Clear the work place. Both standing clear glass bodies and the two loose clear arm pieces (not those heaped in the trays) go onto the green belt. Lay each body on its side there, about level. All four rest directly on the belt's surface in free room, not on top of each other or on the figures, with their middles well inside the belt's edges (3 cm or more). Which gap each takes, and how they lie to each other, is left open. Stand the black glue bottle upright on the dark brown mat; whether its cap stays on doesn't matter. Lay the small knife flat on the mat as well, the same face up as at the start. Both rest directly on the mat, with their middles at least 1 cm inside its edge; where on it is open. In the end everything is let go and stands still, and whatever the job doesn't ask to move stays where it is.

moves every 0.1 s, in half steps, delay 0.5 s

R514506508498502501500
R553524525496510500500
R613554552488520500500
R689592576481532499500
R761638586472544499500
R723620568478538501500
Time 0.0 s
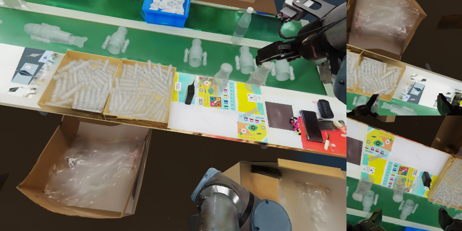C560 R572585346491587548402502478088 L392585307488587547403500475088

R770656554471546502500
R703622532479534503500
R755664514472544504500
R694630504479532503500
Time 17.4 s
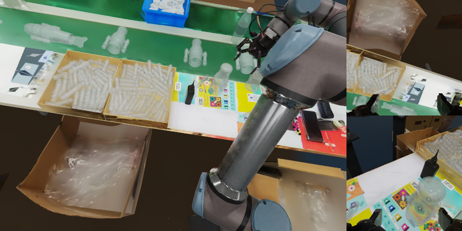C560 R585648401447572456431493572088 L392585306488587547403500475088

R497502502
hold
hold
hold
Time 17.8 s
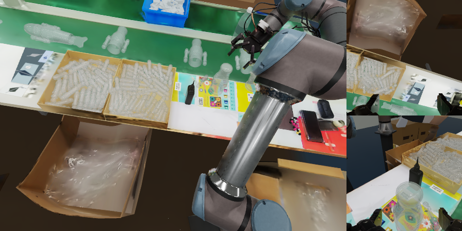C560 R580647405441565452437499578088 L392585306488587547403500475088

hold
hold
hold
hold
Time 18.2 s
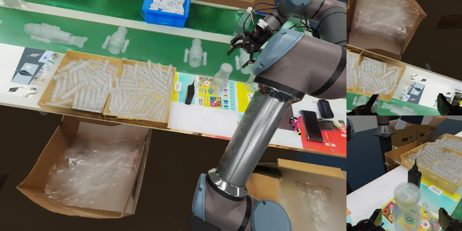C560 R580647406440564452437500578088 L392585306488587547403500475088

R493508492
R488516486
R479522479
R479518479
R477520479
R474522478
R473524476
R475522480
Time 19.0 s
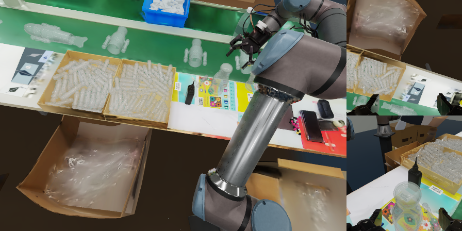C560 R579649405440564452437500578088 L392585306488587547403500475088

R474522478
R474524478
R471524477
R475522480
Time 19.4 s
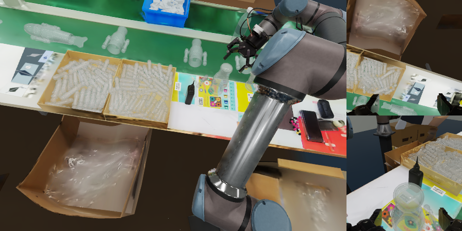C560 R576652402440564452437500578088 L392585306488587547403500475088

R479518482
R482516485
R488510491
R492504493
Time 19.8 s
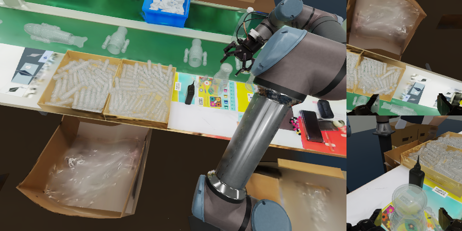C560 R573655399440564452437500578088 L392585306488587547403500475088

R494500497500500500460
R496498497500500500460
R497496499500500500460
hold
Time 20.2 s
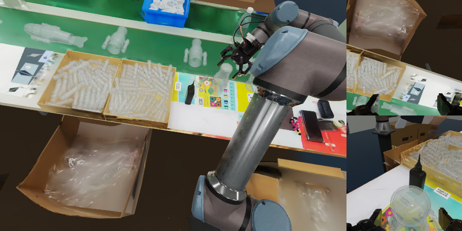C560 R571658397440564452437500578088 L392585306488587547403500475088

R500496500500500500460
R500498500500500500460
R497484504500500500460
R497472506502500499460
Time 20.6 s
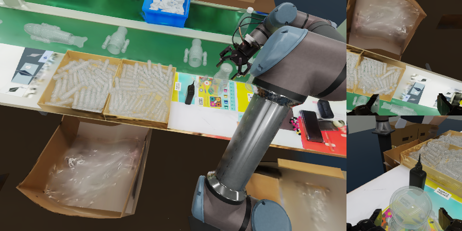C560 R570658397440564452437500578075 L392585306488587547403500475088

R492462511513490502490
R488454516524480505490
R486454519533470509490
R485454522538462511490
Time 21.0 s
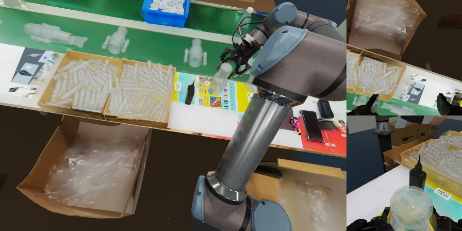C560 R570658397440564452437500578063 L392585306488587547403500475088

R483454523543458511490
R482454526544456512490
R481456527546456513490
R482456529546456513490
